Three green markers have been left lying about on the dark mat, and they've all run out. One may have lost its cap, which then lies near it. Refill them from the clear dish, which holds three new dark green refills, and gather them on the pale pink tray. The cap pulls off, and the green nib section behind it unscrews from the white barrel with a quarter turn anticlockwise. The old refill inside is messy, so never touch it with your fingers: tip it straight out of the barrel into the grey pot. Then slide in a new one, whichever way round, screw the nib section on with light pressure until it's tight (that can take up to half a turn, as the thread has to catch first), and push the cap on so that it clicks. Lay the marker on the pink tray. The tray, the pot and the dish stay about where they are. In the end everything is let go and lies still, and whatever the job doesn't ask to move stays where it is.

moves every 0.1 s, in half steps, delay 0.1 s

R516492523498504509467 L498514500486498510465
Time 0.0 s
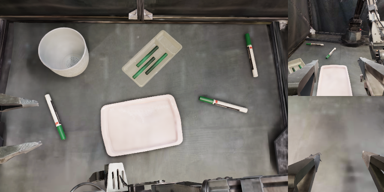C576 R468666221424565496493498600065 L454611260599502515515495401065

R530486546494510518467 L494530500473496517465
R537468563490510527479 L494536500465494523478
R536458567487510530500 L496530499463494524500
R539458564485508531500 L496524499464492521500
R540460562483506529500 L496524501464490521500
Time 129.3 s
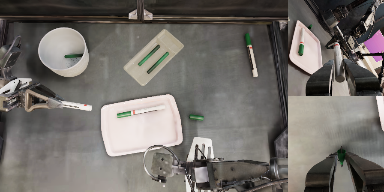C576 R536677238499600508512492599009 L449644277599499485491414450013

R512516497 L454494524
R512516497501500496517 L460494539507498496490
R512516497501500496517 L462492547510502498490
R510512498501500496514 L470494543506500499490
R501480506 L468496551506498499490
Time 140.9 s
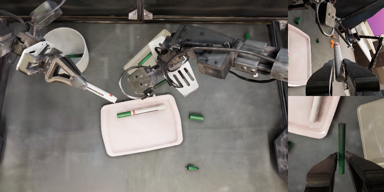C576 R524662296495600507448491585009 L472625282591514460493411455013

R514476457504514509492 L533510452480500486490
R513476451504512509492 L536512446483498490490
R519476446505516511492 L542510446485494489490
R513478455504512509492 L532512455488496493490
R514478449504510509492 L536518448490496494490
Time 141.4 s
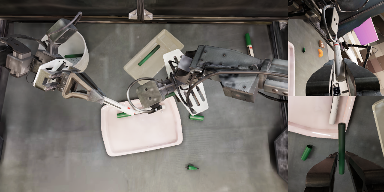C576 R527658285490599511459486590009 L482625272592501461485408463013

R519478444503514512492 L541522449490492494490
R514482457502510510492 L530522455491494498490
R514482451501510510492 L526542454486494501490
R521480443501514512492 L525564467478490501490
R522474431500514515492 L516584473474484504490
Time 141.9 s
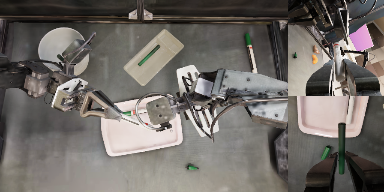C576 R531654273484598513470483594009 L490631266595495469485406470013

R521474429500512515492 L506590476473480507490
R517484452500508508492 L495570487481484507490
R510488456498506509492 L505554488494486508490
R508490459498506509492 L514548490502486510490
R505486455498506509492 L519548485505486511490
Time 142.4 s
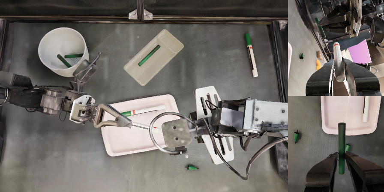C576 R534650261478597513478482596009 L494642264598496482492403476013

R502492468500504506492 L511536485504492509490
R490498486 L502524491501496506490
R479502497 L494516493
R475504498 L492512494
R471504499 L492510494
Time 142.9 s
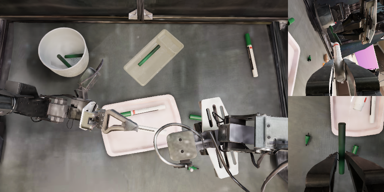C576 R533649258476596513480482596009 L496645263599499485495403475013

R471504499 L492508494
R473504499 L492510494
R473504501 L492508494
R475502500499498502492 L492508494
R482502501 L495506495
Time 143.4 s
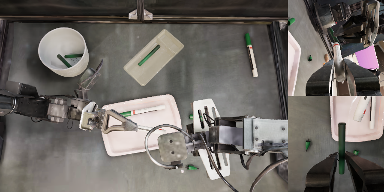C576 R530650257476596513480482596009 L496646263599499485495403474013

R484500502 L497502497
R486500503
R491502504
R491500504
R491502504
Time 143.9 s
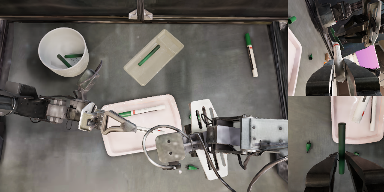C576 R529650257476596512479483596009 L495646263599500485496403474013

R493500504
R495500503
hold
hold
hold
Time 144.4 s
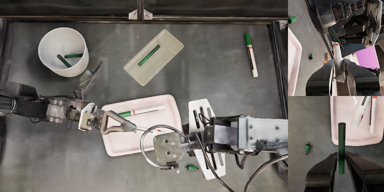C576 R528650257475596512479482596009 L495646263599500485496403474013

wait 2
R500500500492542502492
R500500500482584502492
R496502501486564503492
R494506500494526501492
R492506500
R492506500
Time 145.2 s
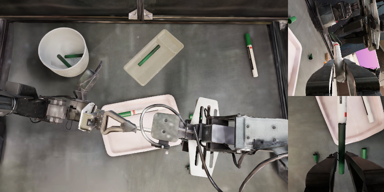C576 R527650257478597513514490599009 L495646263599500485496403474013

R494506500
R492506500
R492506500
R492504500
R489504499
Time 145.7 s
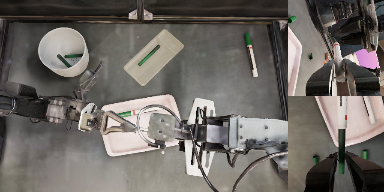C576 R525652257478597513514490599009 L495646263599500485496403475013

R494506500
R496504499
hold
hold
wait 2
R500496500497500488492
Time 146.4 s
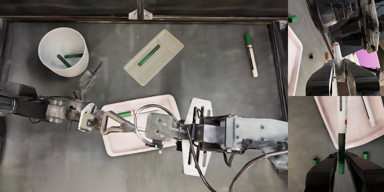C576 R524653257478597513515490598009 L495646263599500485496403474013

R500490500497500478492
R498486500497500478492
R500486500496500476492
R502484500496500474492
R502484500496500474492
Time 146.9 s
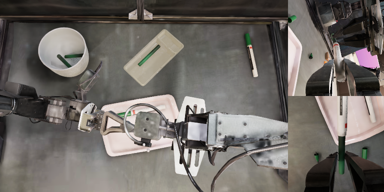C576 R524650257494599510514491599009 L495646262599500484496403475013

R499486502496500484492
R492490502498498492492
R488494503
R486494503
R490496502
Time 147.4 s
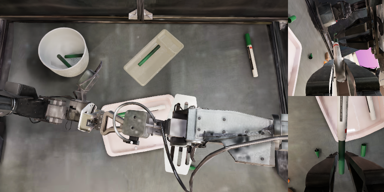C576 R522649257501600509513491599009 L495646262599500484496403475013

R488494503
R486494503
R488496503
R484494504
R486494501
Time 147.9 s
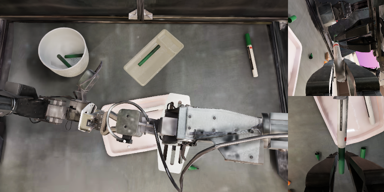C576 R519649258502600509513491599009 L495646262599500484496403474013

R486494503
R492492502
R498494500
R502494500
R502494500
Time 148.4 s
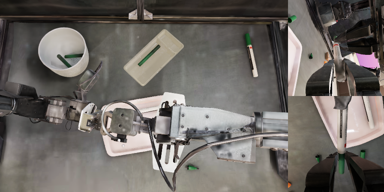C576 R517649258502600509513491599009 L495646262599500484496403474013

R502494501
R502494500
R502494500
R502494500
R502494500
R502494500
R500496500
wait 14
R500498500500500500516
R500498500500500500516
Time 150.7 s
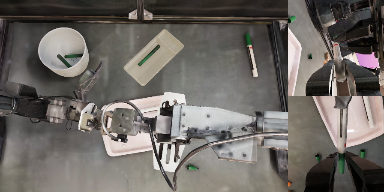C576 R517648258501600509512491599016 L495646262599500484496403474013

R500500500500502500512
R502504500
R502504500
R502506500
R502506500
R513478495
R525450492
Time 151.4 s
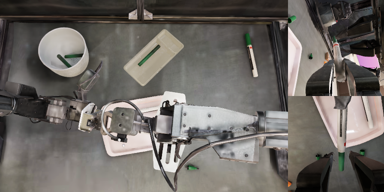C576 R518646258502600509513491599023 L495646262599500484496403474013

R539446474
R547454457
R552494446
R554524443
R545554449
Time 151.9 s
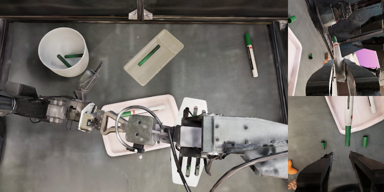C576 R526641251501600509514491599023 L495646262599500484496403474013

R539570457500496498500
R532578465
R533580467
R523554476
R522552480
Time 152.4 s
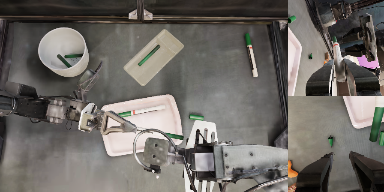C576 R532654243500600508513492599023 L495646262599500484496403474013

R522554480
R524560480
R519544485500498494500
R517540487
R518538489
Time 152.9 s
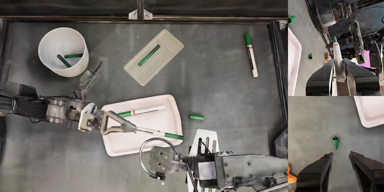C576 R534662240499600508513492599023 L495646262599500484496403474013

R518540489
R518534489
R516532490
R516530490
R516530490
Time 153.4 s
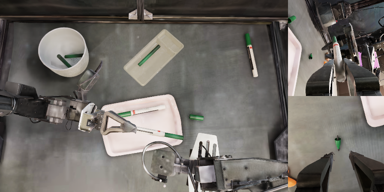C576 R536666239499600508513492599023 L495646262599500484496403474013

R516530490
R515526494
R513520495
R512516497
R512514497
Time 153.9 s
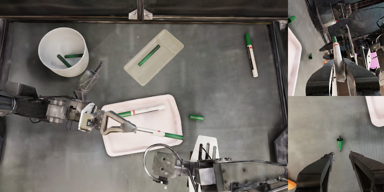C576 R536667238499600508513492599023 L495646262599500484496403474013

R512514497
R512514497
R507512496
R506508499
R504504499
hold
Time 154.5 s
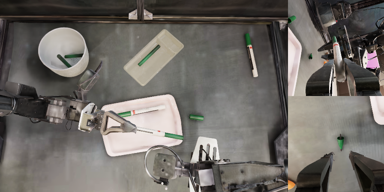C576 R537669238502600508512491599023 L495646262599500484496403474013

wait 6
R495522503500496500500
R491544506500492500500
R493548504500492500500
R495540505
R499528504
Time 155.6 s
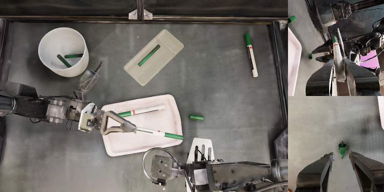C576 R536677238501600509509491599023 L495646262599500484496403474013

R501522504
R501512504
R499504504
R499502504
R499502504
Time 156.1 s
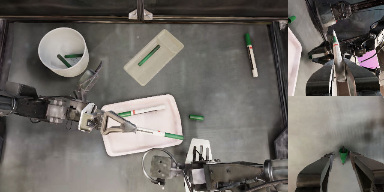C576 R536679238501600509509491599023 L495646262599500484496403474013

R499502504500500500477
R499502504500500500477
R501504506500500500488
R501502506500500500491
R501502506500500500491
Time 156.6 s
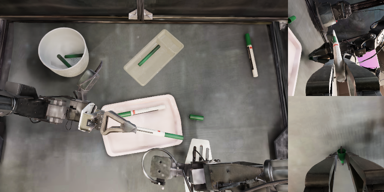C576 R536679238501600508509492599010 L495646262599500484496403474013

R501502506500500500491
R501472506
R502444508
R504422517500500498491
R501412527
R506414540500502498491
R510418547499504496491
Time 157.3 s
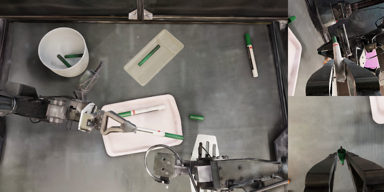C576 R540666241505600508508491599010 L495646262599500484496403474013

R511422551499506496491
R511422551500508498491
R497426552498510499491
R482432550498508499491
R469452539498506500491
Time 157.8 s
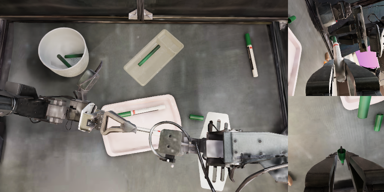C576 R541651252511599507513492599009 L495646262599500484496403474013

R465472523
R468488512
R471490509
R473492509
R475494508
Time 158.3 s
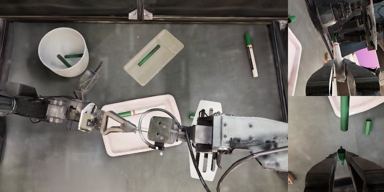C576 R536649254511599507514492599009 L495646262599500484496403474013

R476492510
R478492510
R484494508
R487492507
R491492506
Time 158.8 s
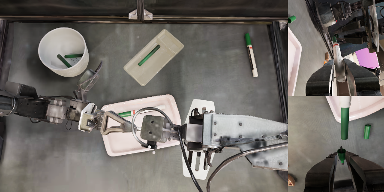C576 R534649254511599507514492599009 L495646262599500484496403474013

R493494506
R493494506
R493494506
R495494505
R497496503
hold
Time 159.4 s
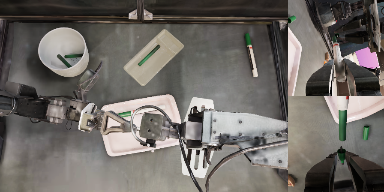C576 R533649255510599507514492599009 L495646262599500484496403474013

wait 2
R499504502500504500491
R496506501500508502491
R496510501502512501491
R497512503502514501491
R484510504502508500491
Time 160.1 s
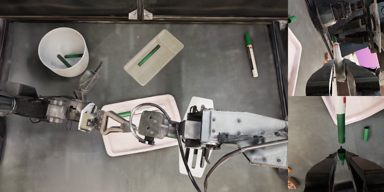C576 R531650255509599507520492598009 L495646262599500484496403474013

R472508505
R463500507
R461498510
R461498508
R463498509
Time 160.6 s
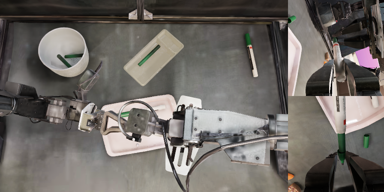C576 R524650256510599507520491598009 L495646262599500484496403474013

R473498509
R479498507
R483498506
R481496505
R483496504
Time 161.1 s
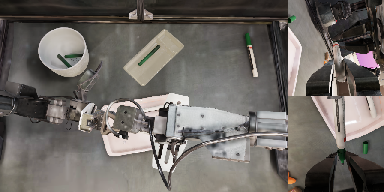C576 R519650258510599507520491597009 L495646262599500484496403474013

R484498502
R484498502
R484498504
R488498503
R488496503
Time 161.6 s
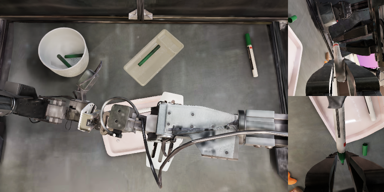C576 R518650258512599507520491597009 L495646263599500485496403474013

R488494501 L504498499543502491490
R488496501 L504498499586502482490
R488494501501502506491 L504496499612502476490
R489494499500500506491 L504496499615502475490
R487492497500500508491 L503494495615502475490
